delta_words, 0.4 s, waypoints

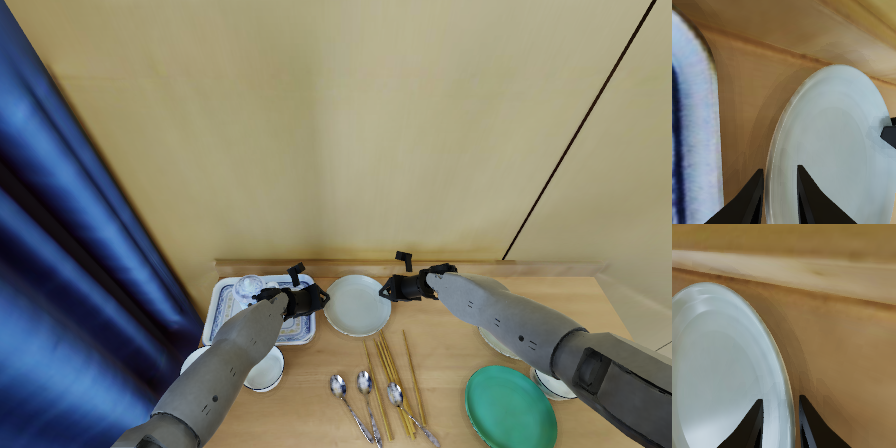R 137 849 524, -61 74 29, 79 55 26, 22. L -41 842 499, 57 67 47, 77 -64 -2, 21. Base. Camera 878, -1 73 69, 100 1 0

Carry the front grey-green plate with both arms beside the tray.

R left 2 tipaway 0 open 1 L left 3 down 1 away 1 tipaway 0 open 1 B500500500
